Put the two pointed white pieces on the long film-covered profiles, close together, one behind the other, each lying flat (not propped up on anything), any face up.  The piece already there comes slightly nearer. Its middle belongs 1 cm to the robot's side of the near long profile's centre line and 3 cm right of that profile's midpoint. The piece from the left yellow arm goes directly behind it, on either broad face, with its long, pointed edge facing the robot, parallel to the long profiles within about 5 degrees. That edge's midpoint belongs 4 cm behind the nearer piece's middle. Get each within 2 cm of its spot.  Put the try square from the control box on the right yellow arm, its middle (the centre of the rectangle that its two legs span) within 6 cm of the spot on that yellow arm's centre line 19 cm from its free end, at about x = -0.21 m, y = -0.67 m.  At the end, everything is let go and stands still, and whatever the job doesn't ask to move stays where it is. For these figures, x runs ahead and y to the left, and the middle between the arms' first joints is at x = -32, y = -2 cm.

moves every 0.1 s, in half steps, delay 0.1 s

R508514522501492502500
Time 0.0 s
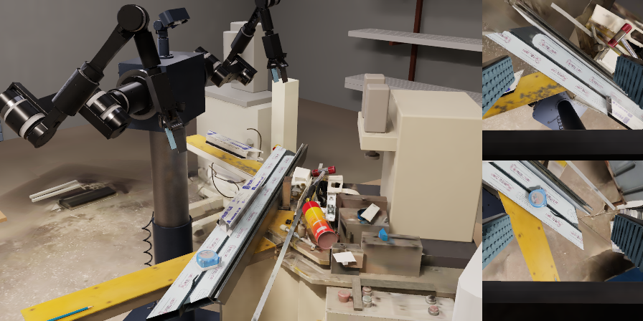C521 R459626574527595487531479407086 L544629807525596490532482407087

R518530549501486504500
R527544573502478506500
R534556590503474507500
R535562600504470509500
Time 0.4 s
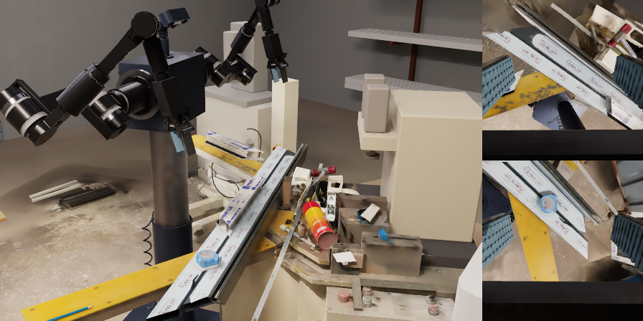C521 R464633586526596491543480412086 L544629807525596490532482407086

R537564604504468509500
R537566606504468509500
R537564606504470511500
R537564606504470509500
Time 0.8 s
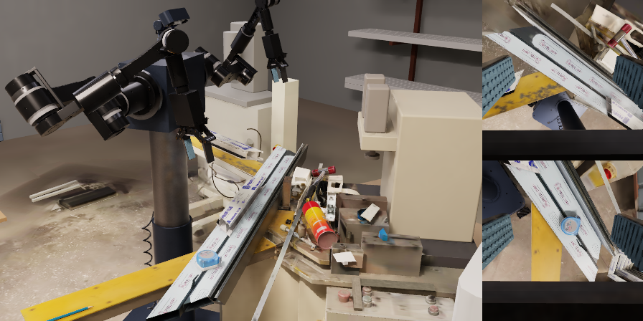C521 R472646607521598498564484425086 L544629807525596490532482407086

R536566608504468509500
R536566608504468511500
R536566608504468511500
R535566606504466509500
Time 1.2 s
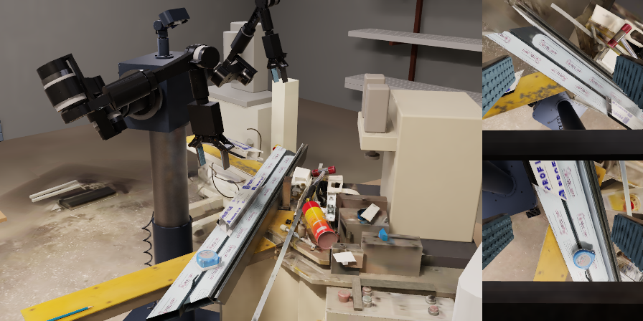C521 R481659629514599504580491441086 L544629807525596490532482407086

R533568605504464511500
R533570605504466511500
R533570605504468509500
R530572604502482506500
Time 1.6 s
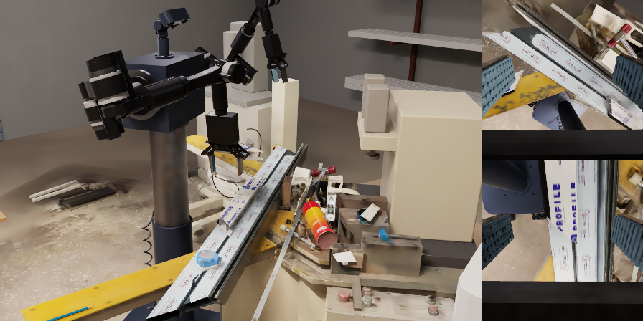C521 R489673651506599508593497464086 L544629807525596490532482407086

R531574601
R528578596
R525582589
R518566572
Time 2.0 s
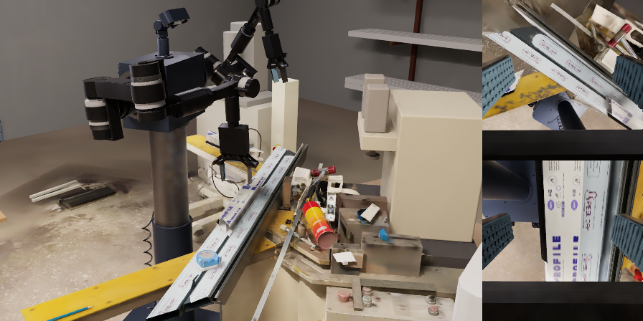C521 R497689671505600509595498469086 L544629807525596490532482407086

R513552557
R503528531
R497508510
R497502503
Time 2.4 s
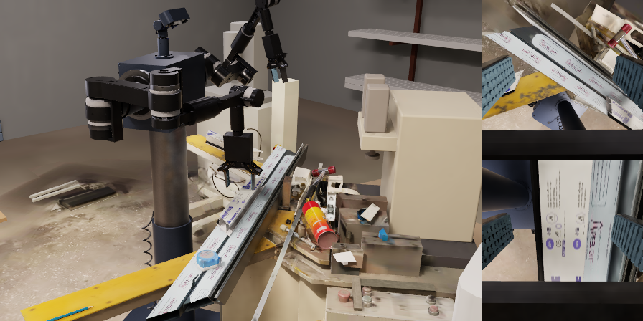C521 R500698680504600509595498469086 L544629807525596490532482407086

R497502503
R497502503
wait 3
R501520508
R504538516
R501542515
R499542509
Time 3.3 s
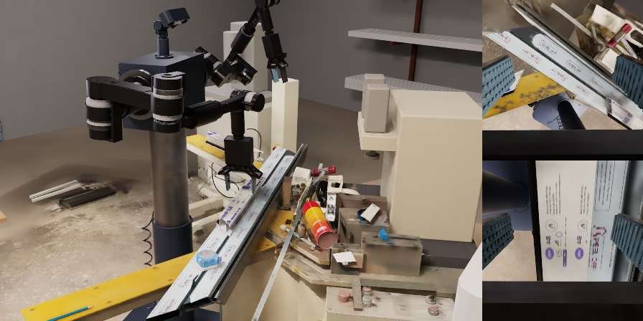C521 R500703682504599509595499469086 L544629807525596490532482407086

R500542504
R499540503
R498522501
R498506501
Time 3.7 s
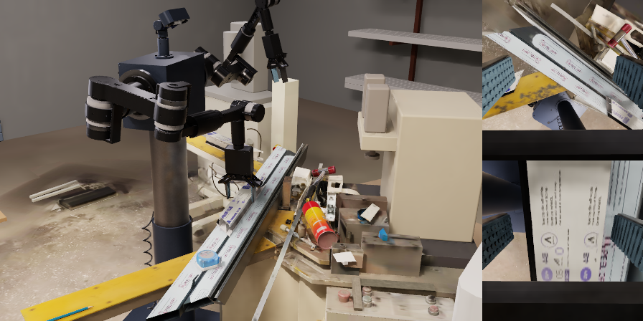C521 R500711683504599509595499468086 L544629807525596490532482407086

R500500500501498502460
R500500500500498500460
R500500500500500500460
R500500500500500500460
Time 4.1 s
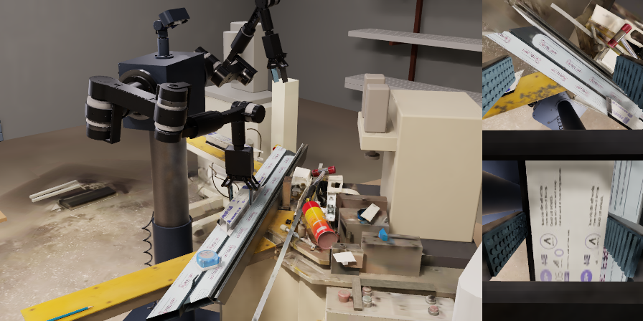C521 R500711683504599509595499469066 L544629807525596490532482407086

R500500500500500500460
R500500500500500500460
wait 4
L495508508500484504500
L489516517498468507500
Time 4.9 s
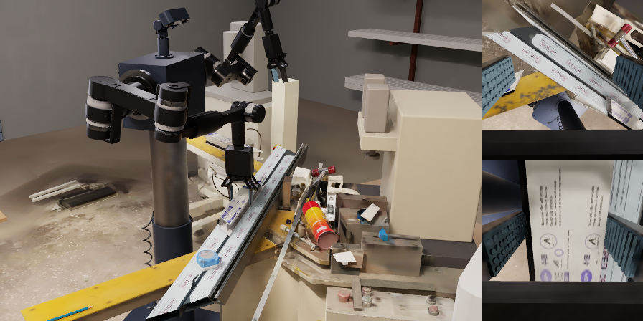C521 R500711683504599509595499469066 L544630807525596491534482408086

L485526523498452511500
L481532529495440515500
L478534532495434515500
L477538534497430514500
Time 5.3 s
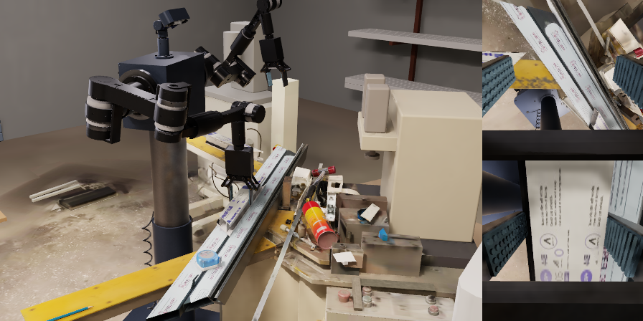C521 R500711683504599509595499469066 L541635812519598496569484429086

L478538534498430511500
L478538534497432510500
L476538533497432510500
L478538532498430511500
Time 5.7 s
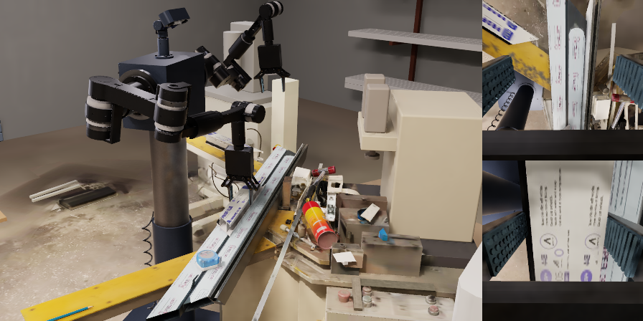C521 R500711683504599509595499469066 L536643819511599502597490477086

L478540532499428509500
L476540533499428509500
L476540533499430509500
L477540530501430508500
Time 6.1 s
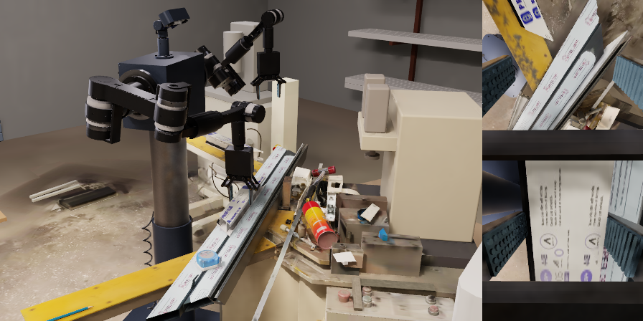C521 R500711683504599509595499469066 L531652826502600504595497532086

L477540530503430507500
L477540530503430507500
L475542531503428507500
L475542531503428507500
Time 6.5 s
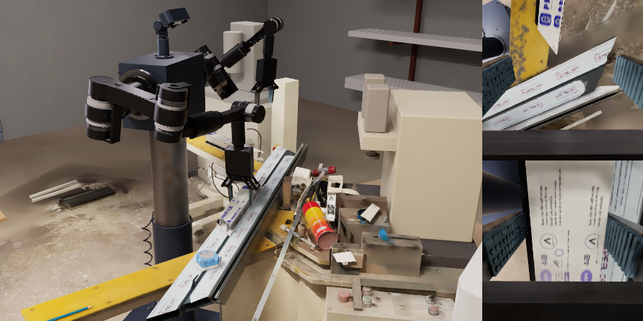C521 R500711683504599509595499469066 L526661833493600504563501578086

L475542531504430509500
L473544531504430509500
L473544531505430509500
L473544529507428508500
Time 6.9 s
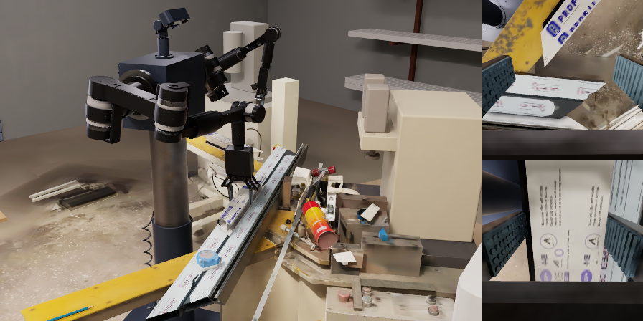C521 R500711683504599509595499469066 L521670839485599501513500599086

L471544530508428510500
L471544530506430511500
L471544530506430511500
L469544531509430512500
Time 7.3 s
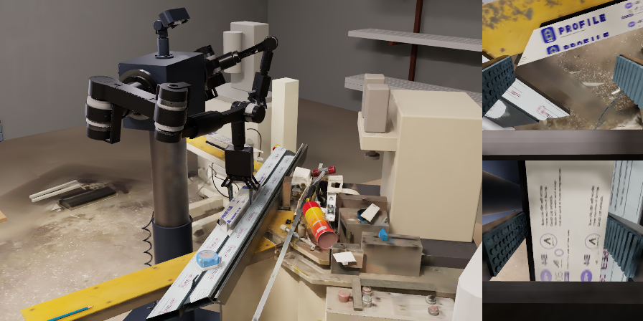C521 R500711683504599509595499469066 L515679846478598497458494591086

L467544532509430512500
L467544532509430512500
L467542532509430512500
L467540532507430512500
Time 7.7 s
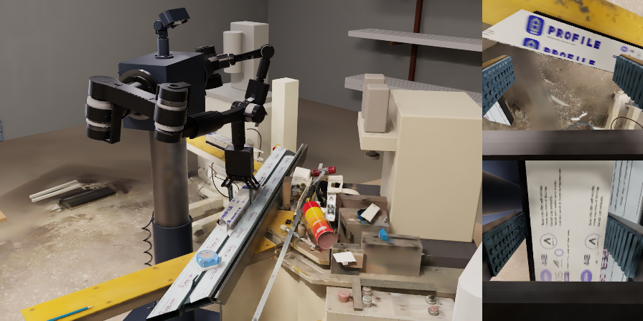C521 R500711683504599509595499469066 L509689853474596490418483555086

L465538532509430514500
L463536533510430515500
L463532533510430515500
L463530533513432517500
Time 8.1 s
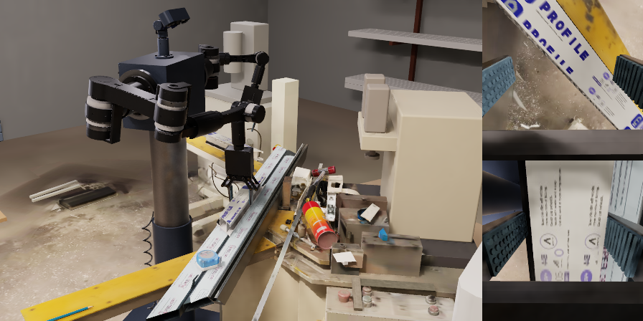C521 R500711683504599509595499469066 L501697860471594482404471503086

L463528531513436519500
L463524531516438520500
L470518524513450517500
L477514517509464514500
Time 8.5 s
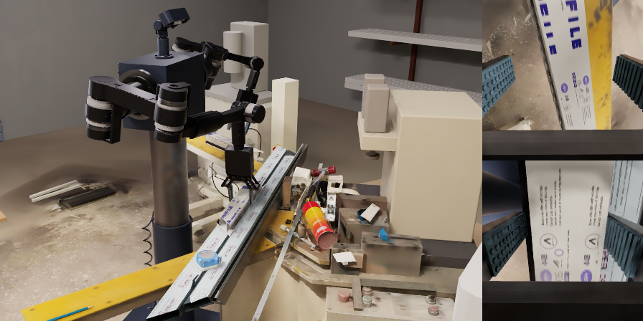C521 R500711683504599509595499469066 L494703866469592477419462455086

L488506509505482507500
L495502504
hold
hold
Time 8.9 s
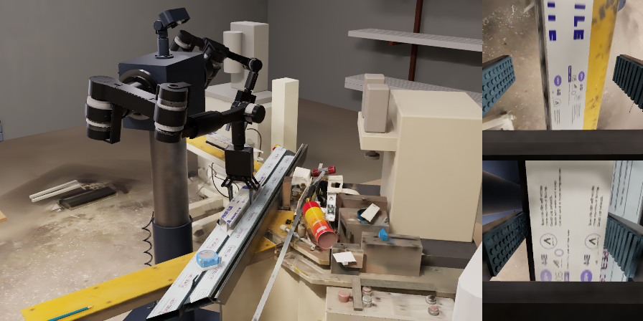C521 R500711683504599509595499469066 L492704868468592476427460445086

hold
hold
L492514496500498500500
L484530491
L479536491
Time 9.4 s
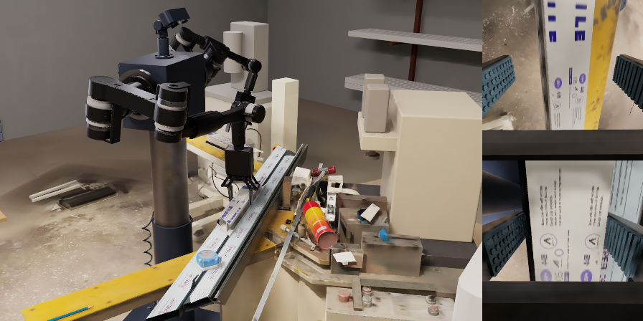C521 R500711683504599509595499469066 L491706867469592476427461444086

L478538491501496502500
L479540491
L482540492
L490522495
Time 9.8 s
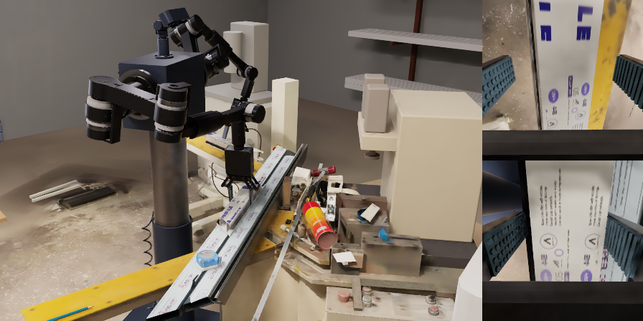C521 R500711683504599509595499469066 L487714865469592476428461443086

L497504497
L500500500500500500460
L501500502500500500460
L500500500500500500460
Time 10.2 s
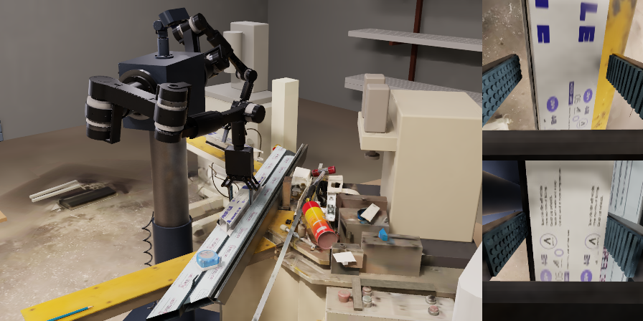C521 R500711683504599509595499469066 L487716865469592476428461443071

L499500498500500500460
L500500500500500500460
L500500500500500500460
hold
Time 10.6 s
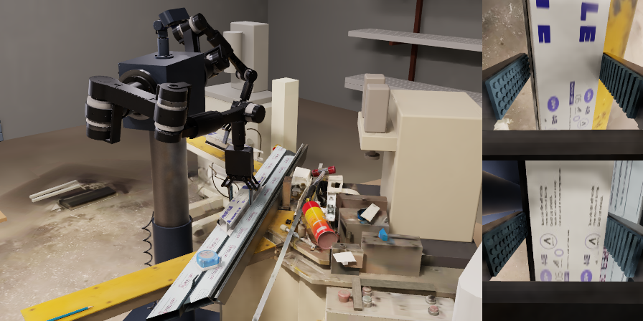C521 R500711683504599509595499469066 L487716865469592476428461443064

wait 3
R485490495 L507480495500504500490
R469478490 L516460492500508500490
R458486473 L533448473500520500490
R450496457 L549442449499530498490
R448502451 L560434433499540496490
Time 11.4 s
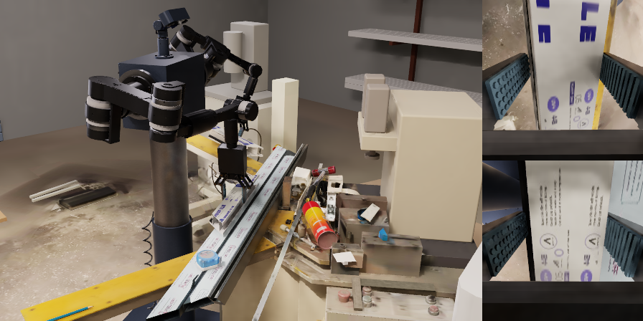C521 R493708679504599510595499470066 L491707860465592479423460451064

R447504449500498500490 L565426422499546498490
R444502448 L563428412499556498490
R444502448 L559434405499564498490
R451504454 L550442400499568498490
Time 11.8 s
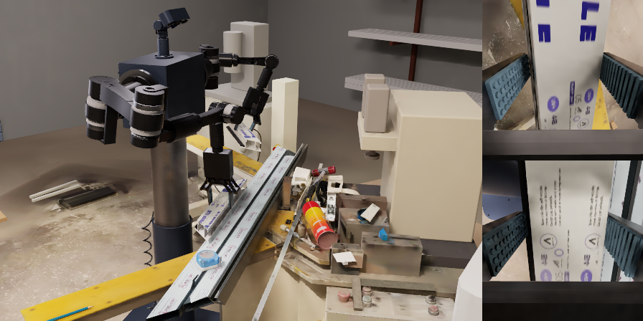C521 R481709669504599510596499470066 L503693843461592492410460482065

R453504460 L544450394499574498490
R474502476 L536464390499578498490
R495500493 L530476391500578500490
L521486392500578500490
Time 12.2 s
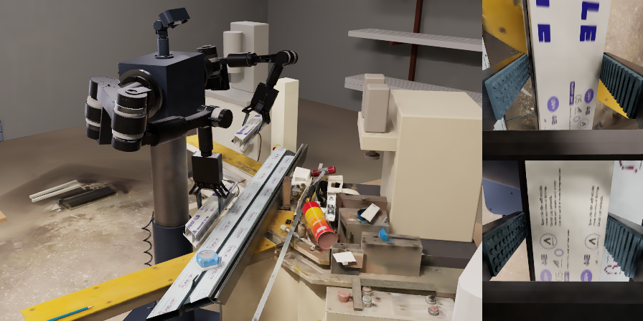C521 R473709662504599510595499470066 L512683820463592514414461532065

L514492390502578499490
L509496392502578499490
L507500393500578500490
L502500392500578500490
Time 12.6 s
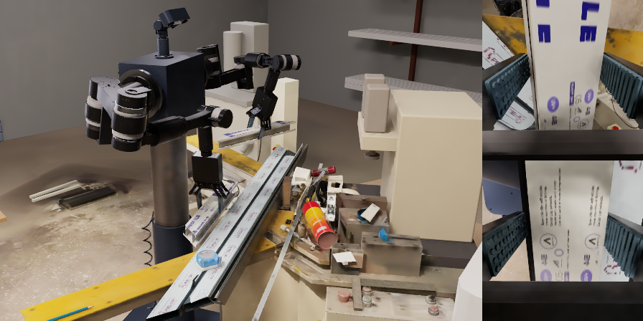C521 R473709662504599510595499470066 L516682797477592532446461574065

L501500393500578500490
L496500393500578500490
L494500393500576500490
L495500395499576498490
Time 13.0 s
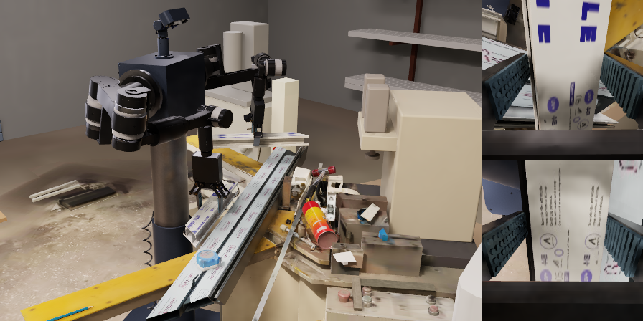C521 R473709662504599510595499470066 L516682773498592539497461592065

L494500393499576498490
L493500396502576499490
L491500397501576497490
L493500396499576498490
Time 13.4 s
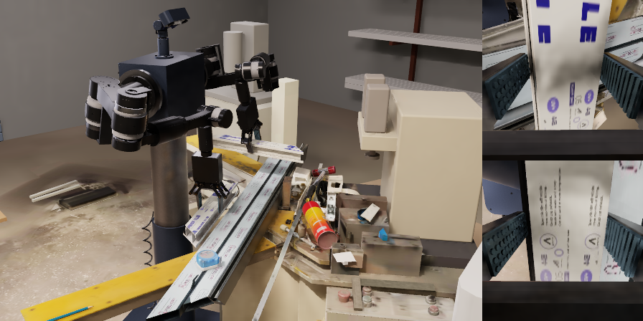C521 R473709662504599510595499470066 L514682751521592534548460578065

L496502397500576500490
L496506399500574500490
L497510401497574499490
L502518401497574499490
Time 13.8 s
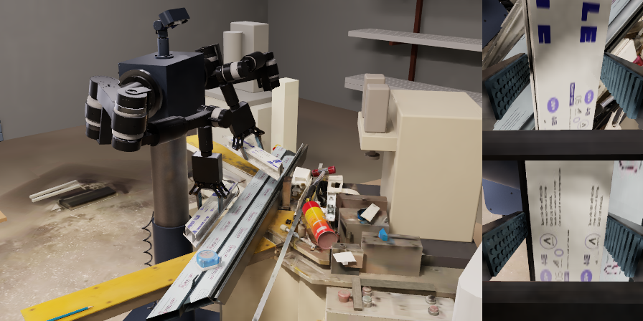C521 R473709662504599510595499470066 L513683728536592516584461538065

L503524401500574500490
L502532401500574500490
L502536403498574501490
L494538398498542501490
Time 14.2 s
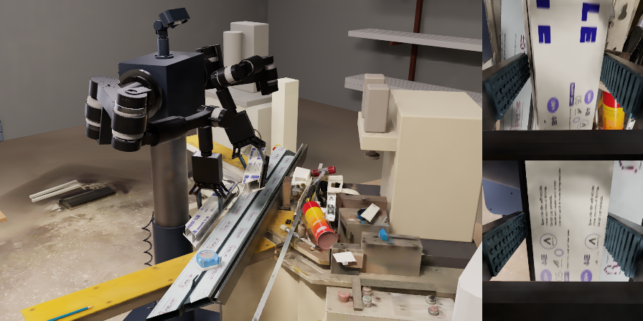C521 R473709662504599510595499470066 L514688707539592494590460485065

L484538395498510501490
L480530413
L481524432
L487512464
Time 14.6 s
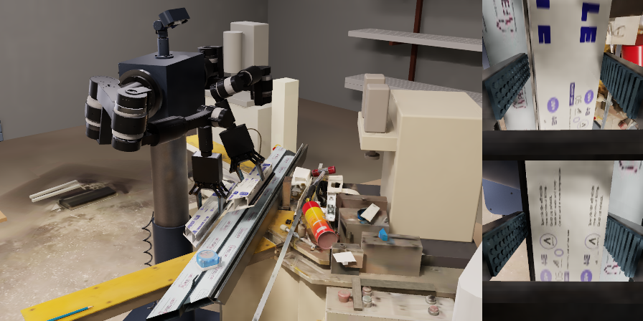C521 R473709662504599510595499470066 L512695687538592488588460475065

L496502491
hold
hold
hold
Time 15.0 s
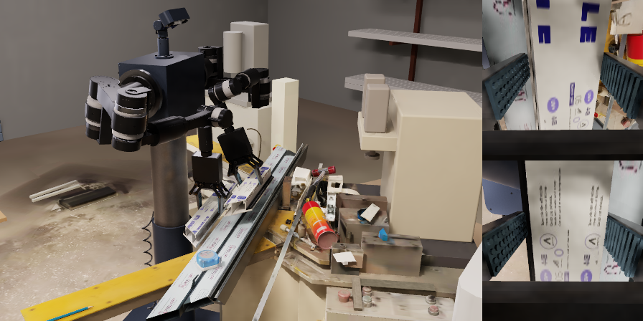C521 R473709662504599510595499470066 L510696684537592488588461474065

hold
L498522490
L497542480
L492544479
L494540483
L496532489
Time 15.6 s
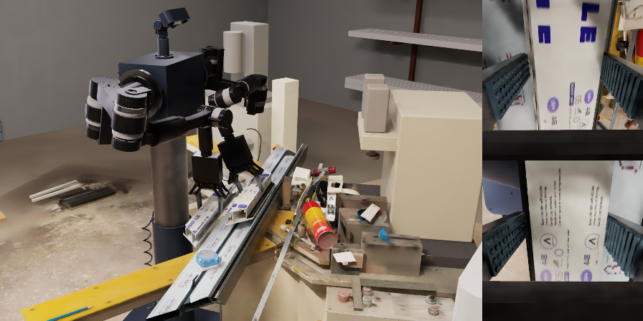C521 R473709662504599510595499470066 L511704681538592489588460474065

L497526493
L499520496
L500516500
L500508500
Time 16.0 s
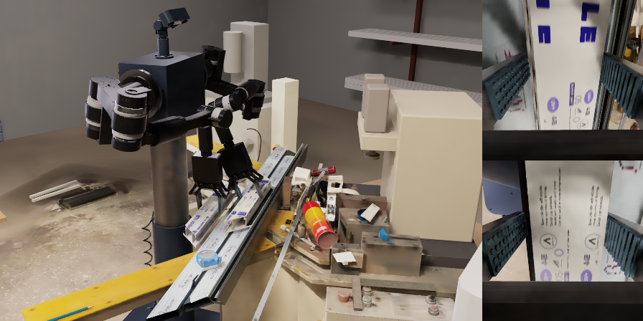C521 R473709662504599510595499470066 L510709680538592489588460474065

hold
hold
hold
L500500500500498500514
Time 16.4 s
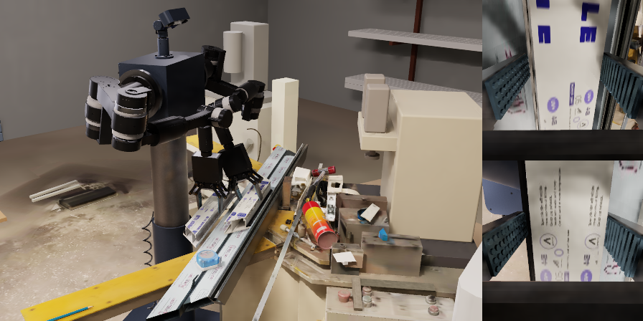C521 R473709662504599510595499470066 L510710680538592489588461474065

L500500500500498500513
L500500500500500500512
L500500500500500500507
hold
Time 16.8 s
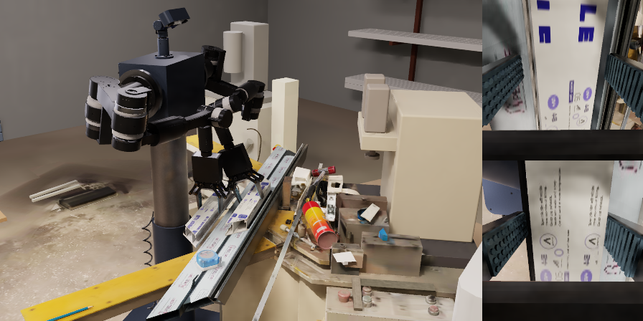C521 R473709662504599510595499470066 L510710680538592489588461474075

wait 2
L490478502
L481456505
L481440518
L485434529501502502500
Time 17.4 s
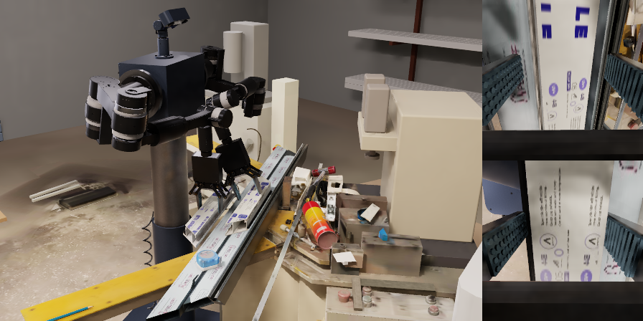C521 R473709662504599510595499470066 L507703680538592489588461475075

L509446559504502509500
L535456583506500515500
L544462595506498517506
L545464598504498518506
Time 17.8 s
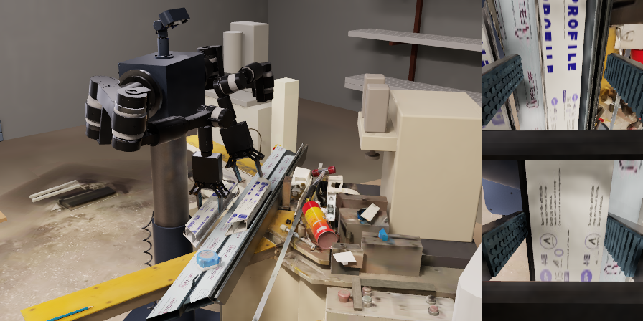C521 R473709662504599510595499470066 L510692695530595492591469472075

L545464598504498518507
L546464600504498518505
L544466595504498516505
L542468589503498514500
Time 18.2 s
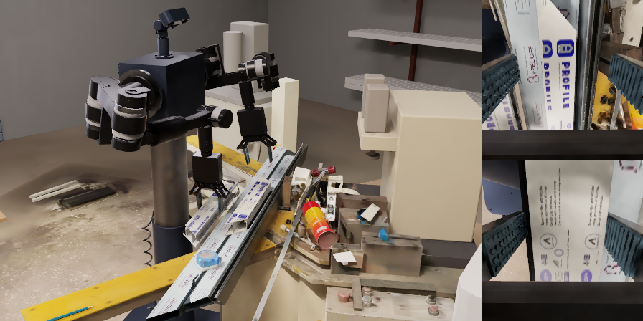C521 R473709662504599510595499470066 L519685715517598495594482471080

L533474571502498512500
L522480554504498509500
L512490527
L505498507
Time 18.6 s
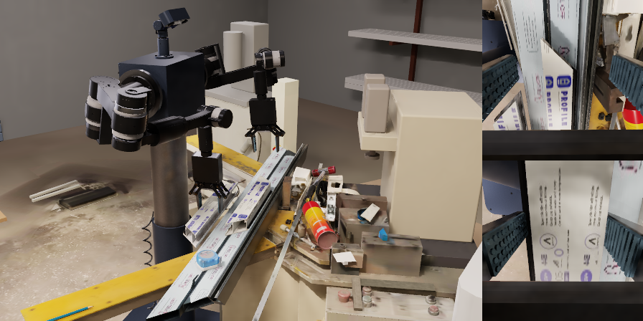C521 R473709662504599510595499470066 L525680729510600498595490471081

hold
hold
R515498524
R529498549
R540496573
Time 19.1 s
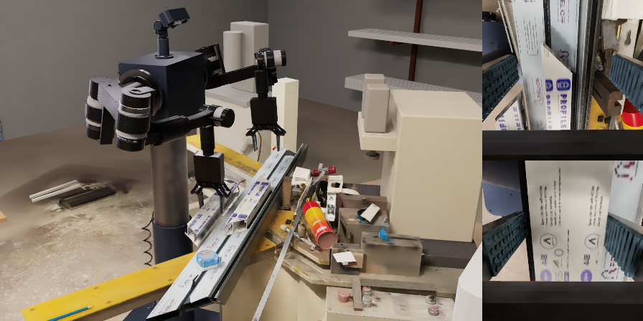C521 R476709665504599510595500470066 L525680730509600498595490471081

R549496584
R544498573
R536498563
R525500540
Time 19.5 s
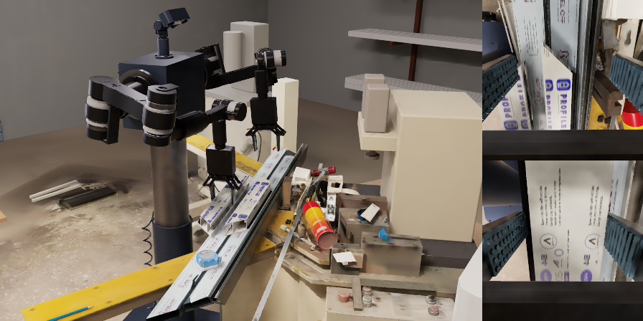C521 R485709681504599510595499470066 L525680730509600498595490471081

R518502521
R517504511
R517506506
R517508500
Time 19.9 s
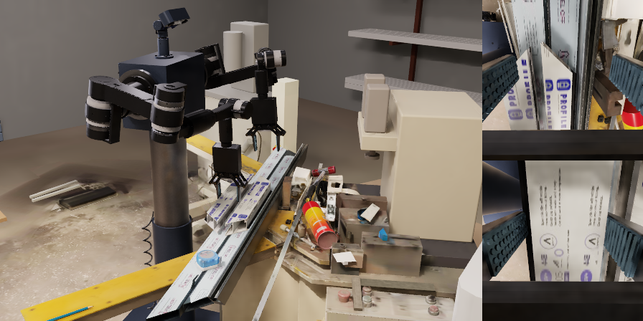C521 R490709685504599509595499470066 L525680730509600498595490471081

R518508497
R511504500
hold
R500500500500498500514
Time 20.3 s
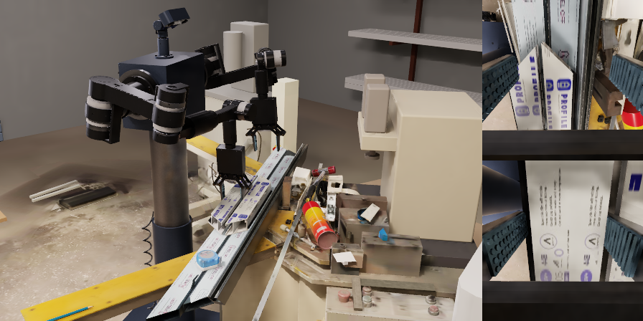C521 R493710685504599510595499470066 L525680730509600498595490471081

R500500500500498500509
R500500500500500500508
hold
hold
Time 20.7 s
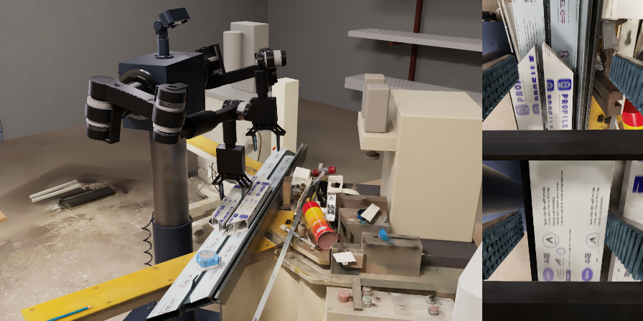C521 R493710685503599510596499471072 L525680730509600498595490471081

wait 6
R502492499496500489500
R502484499493500475500
R502486499491498469500
R502490499491498469500
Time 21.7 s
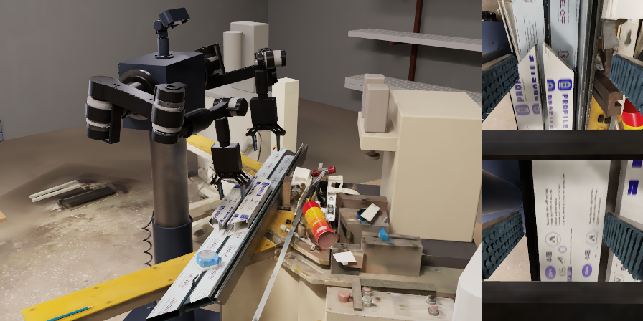C521 R493708685516599506595487471072 L525680730509600498595490471081

R507494497495500481500
R509496496497498493500
R513498495
R516500496
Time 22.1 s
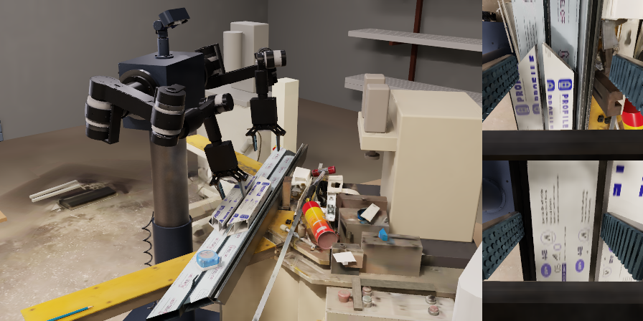C521 R495707684527596503593475472072 L525680730509600498595490471081

R515500494
R515500494499500498500
R509500496
hold
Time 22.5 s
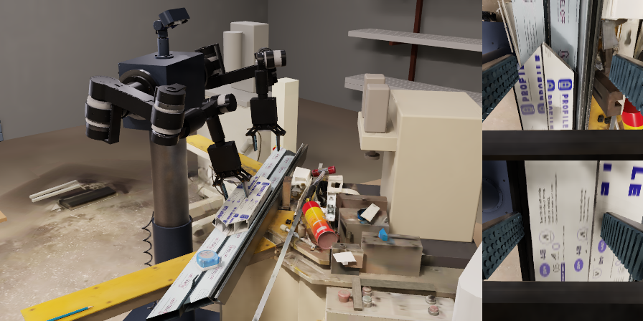C521 R497707683528596502592474472072 L525680730509600498595490471081

hold
hold
R496472500
R491444499
R507432472499500498500
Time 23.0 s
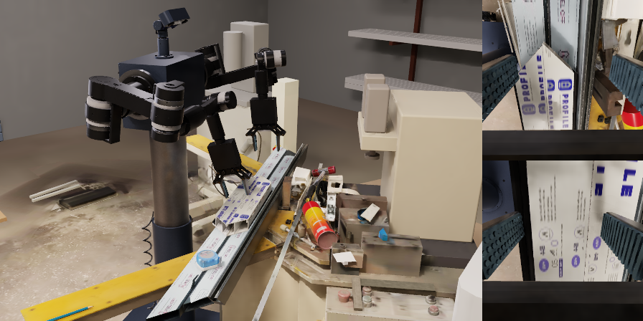C521 R497703683528596502593474473072 L525680730509600498595490471081

R523428447500500494500
R541436421499500492500
R553444403499500492500
R559456395501502491500
